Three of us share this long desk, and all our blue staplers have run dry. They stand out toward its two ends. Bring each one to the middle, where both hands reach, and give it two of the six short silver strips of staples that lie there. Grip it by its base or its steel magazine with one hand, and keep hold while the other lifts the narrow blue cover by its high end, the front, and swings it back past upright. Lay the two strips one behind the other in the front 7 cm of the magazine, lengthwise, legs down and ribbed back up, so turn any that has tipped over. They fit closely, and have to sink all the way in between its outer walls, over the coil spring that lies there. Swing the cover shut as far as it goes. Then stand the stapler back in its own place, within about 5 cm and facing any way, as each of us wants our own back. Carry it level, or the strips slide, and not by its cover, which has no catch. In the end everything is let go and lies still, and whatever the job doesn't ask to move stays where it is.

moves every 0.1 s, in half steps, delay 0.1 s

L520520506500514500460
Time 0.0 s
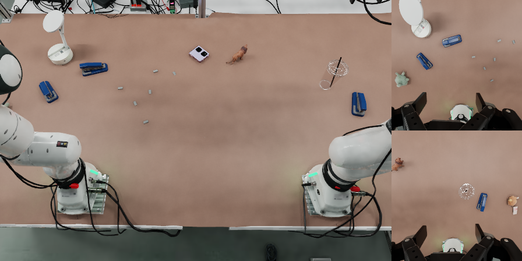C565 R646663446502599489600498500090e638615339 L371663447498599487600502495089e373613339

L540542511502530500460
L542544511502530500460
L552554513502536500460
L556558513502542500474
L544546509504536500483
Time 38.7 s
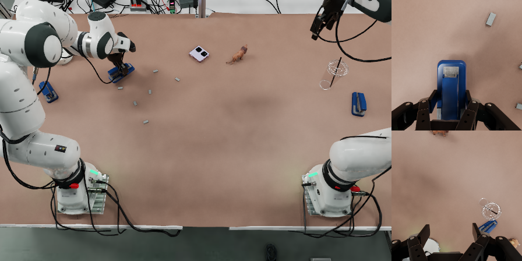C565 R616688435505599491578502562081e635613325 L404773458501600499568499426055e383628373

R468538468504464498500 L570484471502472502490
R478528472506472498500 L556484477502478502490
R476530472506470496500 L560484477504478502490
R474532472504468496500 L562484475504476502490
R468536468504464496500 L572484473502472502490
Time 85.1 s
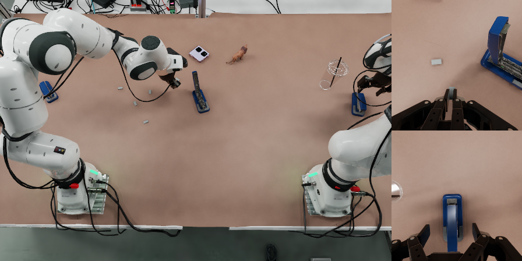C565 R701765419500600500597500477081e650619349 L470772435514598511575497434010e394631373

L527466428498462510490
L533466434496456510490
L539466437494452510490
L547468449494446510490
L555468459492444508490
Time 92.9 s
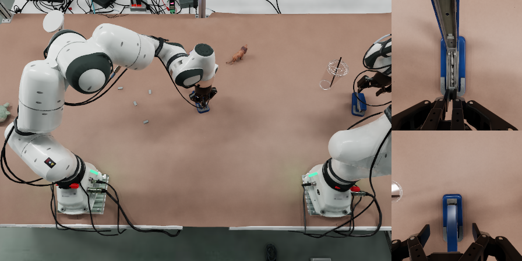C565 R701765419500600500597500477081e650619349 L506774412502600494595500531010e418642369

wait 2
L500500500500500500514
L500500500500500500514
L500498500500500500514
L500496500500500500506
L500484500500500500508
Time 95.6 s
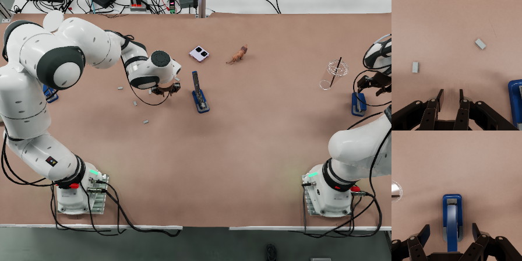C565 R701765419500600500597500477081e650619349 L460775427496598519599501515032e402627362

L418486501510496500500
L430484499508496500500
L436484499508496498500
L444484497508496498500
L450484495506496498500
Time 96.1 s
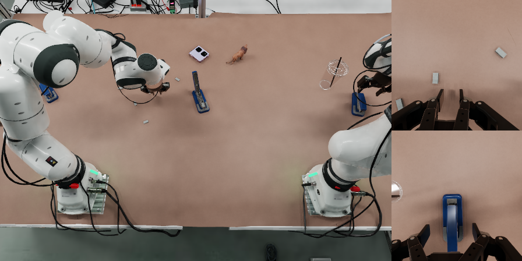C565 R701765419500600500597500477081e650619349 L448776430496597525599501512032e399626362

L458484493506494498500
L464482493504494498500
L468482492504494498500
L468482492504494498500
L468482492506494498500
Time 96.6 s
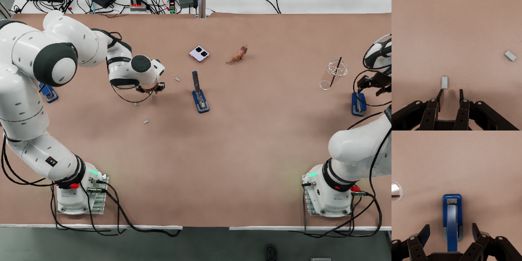C565 R701765419500600500597500477081e650619349 L443777431496596527599501511032e398625362

L472482490504494498500
L478480488502494498500
L482480486502494498500
L484480488502494498500
L484480488502494498500
L484480488502494498500
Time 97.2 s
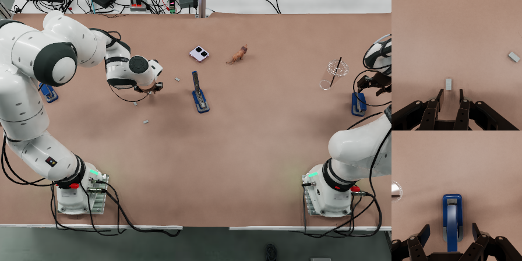C565 R701765419500600500597500477081e650619349 L441777432496596528599501510032e398625361

L486482488502494498500
L490486490
L496492494
hold
hold
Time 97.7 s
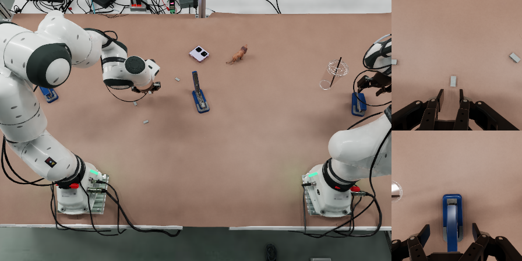C565 R701765419500600500597500477081e650619349 L439774430496596529599500513032e396623359

L502506504
L502506504
L502506504
L502506504
L502506504
L502506504
L502506504
L502506504
L502504506
L502502506
L502500506
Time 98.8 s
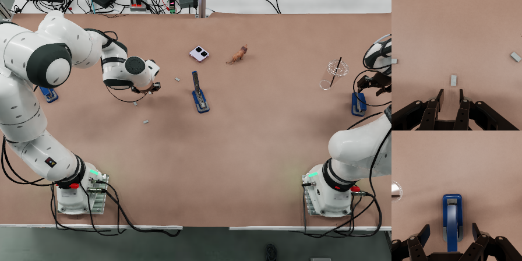C565 R701765419500600500597500477081e650619349 L439775430496596529599500513032e396623359

L502500504
hold
hold
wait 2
L498508506500502500507
L496518514500504500507
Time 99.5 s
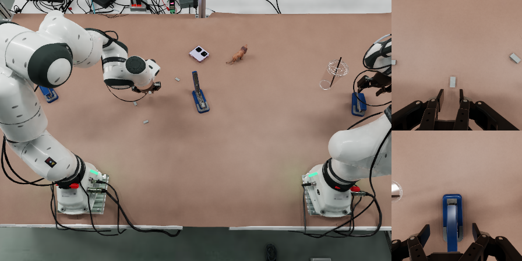C565 R701765419500600500597500477081e650619349 L439775430496596529599500513032e396624360

L496526522500504500507
L496530526500504500500
L498526522
L502524516
L504522508
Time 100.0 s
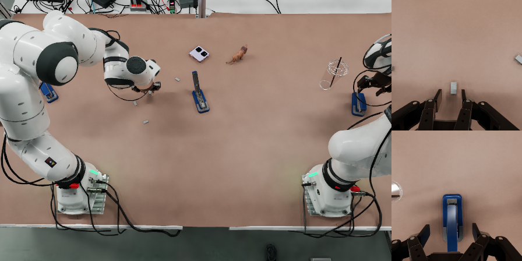C565 R701765419500600500597500477081e650619349 L438779433495595529599502511039e398626363

L504518504
L504516502
L504512502
L504510502
L504506502
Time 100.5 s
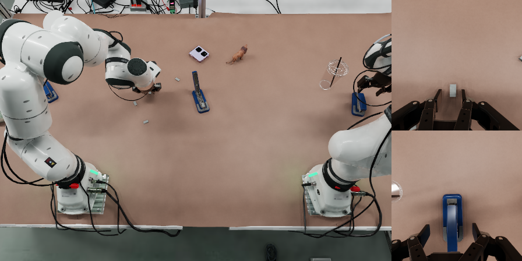C565 R701765419500600500597500477081e650619349 L438782434495596529599502510039e400628365

L504506502
L504504502
L502504500
L502506500
L502504500
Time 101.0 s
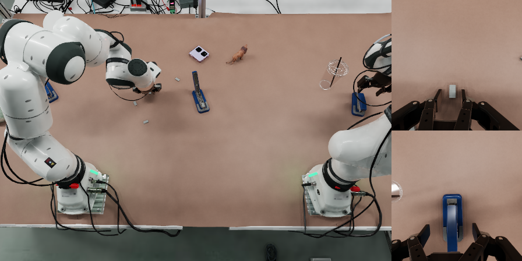C565 R701765419500600500597500477081e650619349 L438783434495596529599502510039e401629366

L502504500
L504504500
L504504500
L504504500
L502504500
hold
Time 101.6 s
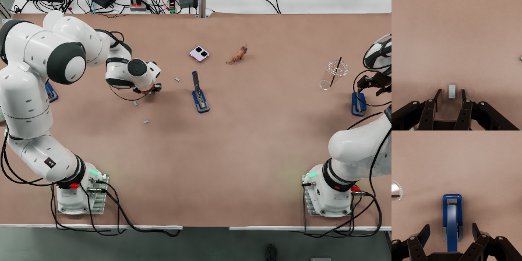C565 R701765419500600500597500477081e650619349 L438783434496595529599501510039e401629366

hold
hold
L500504498498502500461
L500504498498502500461
L500504498498502500462
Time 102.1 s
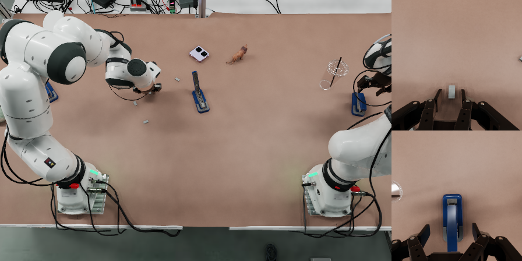C565 R701765419500600500597500477081e650619349 L439783435497595530599500510031e401629366

L496506496498500502477
L494500494498500502490
L494500494498500502490
L494500494498500502490
L494500494
L494500494
L494500494
L494500494
L494480494
L494458494
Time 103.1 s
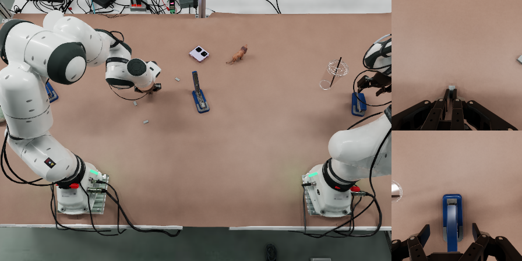C565 R701765419500600500597500477081e650619349 L439783435497595530599500510010e401629365

L504436492
L514414488498500498490
L538416477496498498490
L558428469494496496490
L571446463492494496490
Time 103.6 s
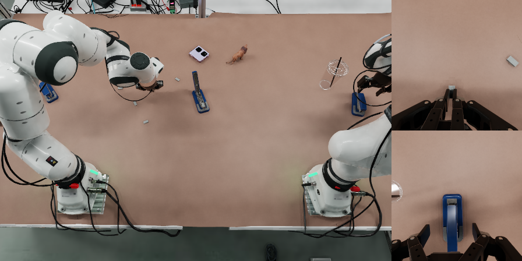C565 R701765419500600500597500477081e650619349 L443776434496596526599501511010e398626362

L579460461492494496490
L586468469492494498490
L588468477492494498490
L594470481492494498490
L598474483490494496490
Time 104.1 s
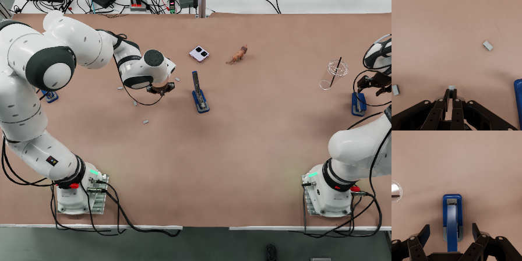C565 R701765419500600500597500477081e650619349 L458771425496598519599501515010e399624359

L600480483490494496490
L602486487490494496490
L606490492488492496490
L604490495488492496490
L608492500486490494490
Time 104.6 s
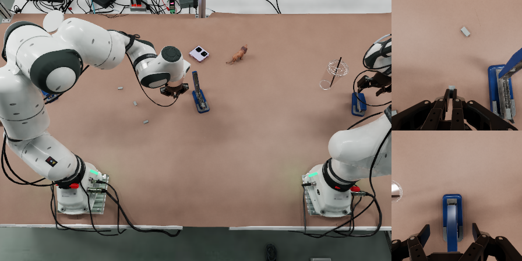C565 R701765419500600500597500477081e650619349 L474768419497599511598501520010e404627359

L610494504484490494490
L606494508484490494490
L600496511486492494490
L590498513488492494490
L578498511490494494490
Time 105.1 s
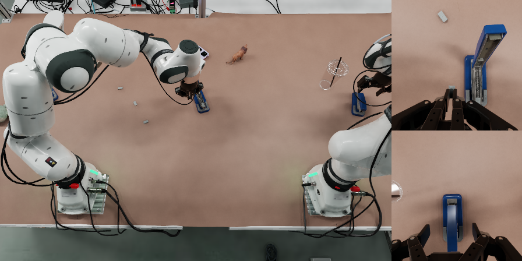C565 R701765419500600500597500477081e650619349 L491768417498600501597501526010e410633364

L566496511492494496490
L556494511494496496490
L548492511494496496490
L538496509
L530500510
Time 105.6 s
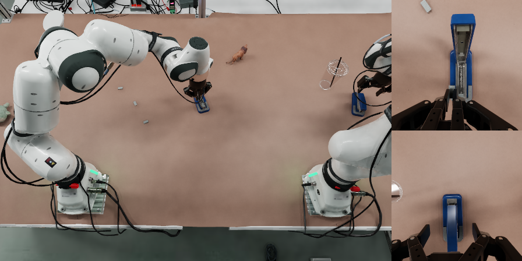C565 R701765419500600500597500477081e650619349 L500769417500600496596501528010e414638368

L524504510
L522506508
L522506510
L520502510
L518496512
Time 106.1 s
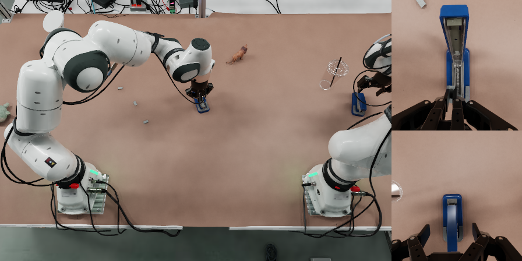C565 R701765419500600500597500477081e650619349 L502772416500600494596502529010e416640369

L516492512
L516488514
L516488512
L512490510
L508496508
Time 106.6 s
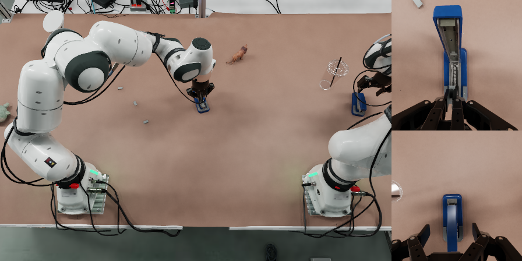C565 R701765419500600500597500477081e650619349 L503772417501600494596501529010e416641370

L502500504
L498502504
hold
hold
hold
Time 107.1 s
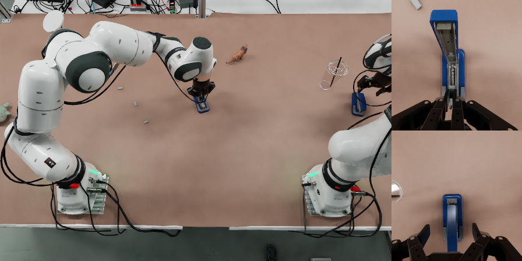C565 R701765419500600500597500477081e650619349 L504771418501600495596500529010e417641369

hold
hold
L502504500
L502510500
L502510500
L502508500
L502504502
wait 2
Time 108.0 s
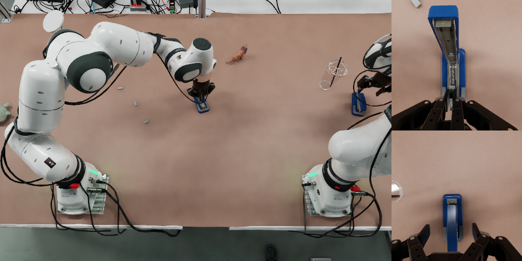C565 R701765419500600500597500477081e650619349 L504773418501600495596501529010e417642370

hold
hold
L502502502
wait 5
L500502500
L498504500
L498506500
L498506500
L498506500
L500506500
L500504500
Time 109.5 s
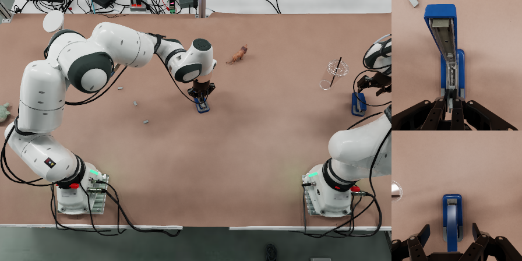C565 R701765419500600500597500477081e650619349 L504774418501600495596500529010e418643370

L500504502
hold
hold
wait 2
L500500500500500500514
L500500500500500500514
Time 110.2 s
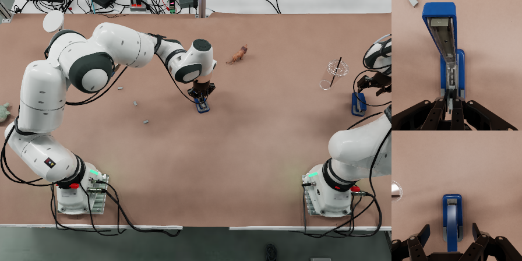C565 R701765419500600500597500477081e650619349 L504774418501600495596500529010e418643370

L500498500500500500514
L500496500500500500506
L500484500500500500508
L498472498500500500508
L502464484502500502508
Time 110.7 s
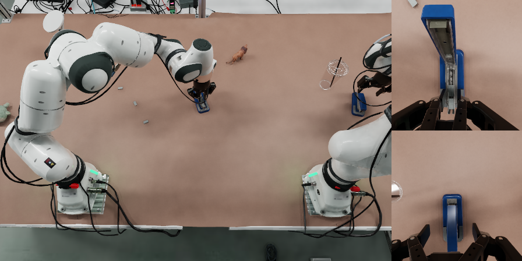C565 R701765419500600500597500477081e650619349 L505774419502600495596500529028e418643370

L502458468504500504500
L503454452506498506500
L499452444508496506500
L489462456508496508500
L476474472508496508500
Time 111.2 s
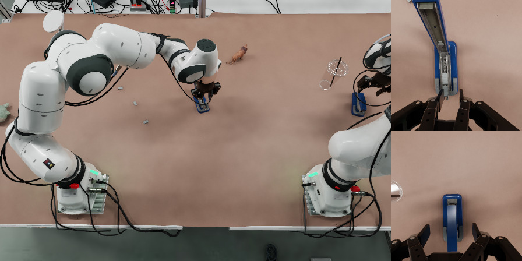C565 R701765419500600500597500477081e650619349 L510769414503600497596498528032e419641367

L468482488506496508500
L464488497504494506500
L466490498504494506500
L468490496504494506500
L474490492502496504500
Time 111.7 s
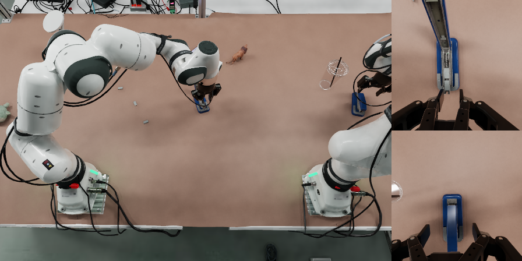C565 R701765419500600500597500477081e650619349 L509767412501600499596499529032e418639365

L482490492
L490492496
L496496500
hold
L504504502
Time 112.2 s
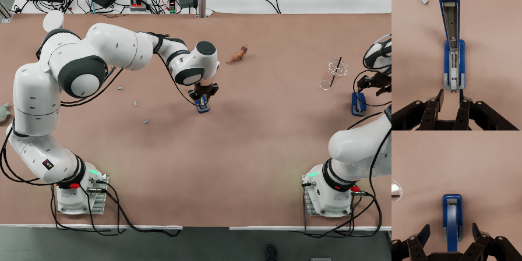C565 R701765419500600500597500477081e650619349 L506765411500600500595500530032e417636363

L506506500
L506506500
L506506498
L506504498
L506506500
L506506500
L504504502
L506502502
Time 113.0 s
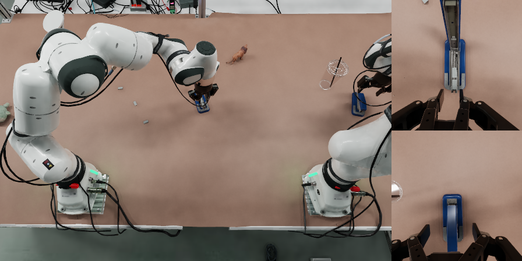C565 R701765419500600500597500477081e650619349 L506766411499600500595501530032e417637364

L506500504
L506498504
L506498504
L506500504
L504500502
hold
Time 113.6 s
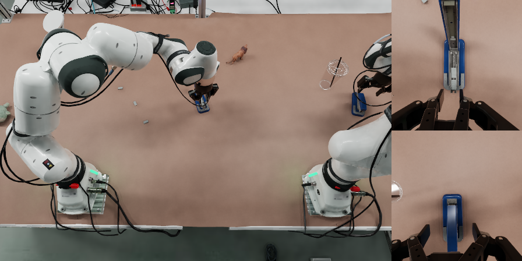C565 R701765419500600500597500477081e650619349 L506766411500600500595500530032e417637364

hold
hold
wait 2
L490470532500500500468
L481440562500500500468
L471412588500502502469
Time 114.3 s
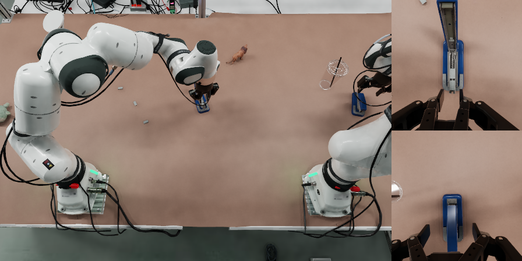C565 R701765419500600500597500477081e650619349 L507765413500600500595500531024e416637364

L463394601500502502484
L461394599
L463402595
L465434585
L471462578492502498500
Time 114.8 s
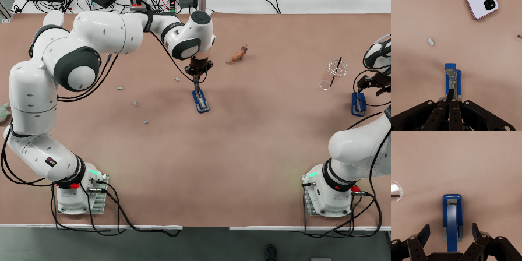C565 R701765419500600500597500477081e650619349 L500748435499600503595500530000e412636367

L479484560492500498500
L483504562492500498500
L487516566492500496500
L493516552492502496500
L498540532492502496500
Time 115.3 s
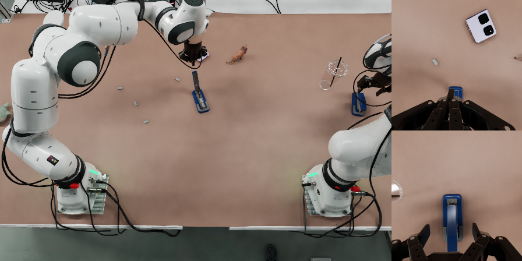C565 R701765419500600500597500477081e650619349 L494745450498600503595501531001e410639372

L506560510492502498500
L512578492494502498500
L516588488496502496500
L514562492
L508534494
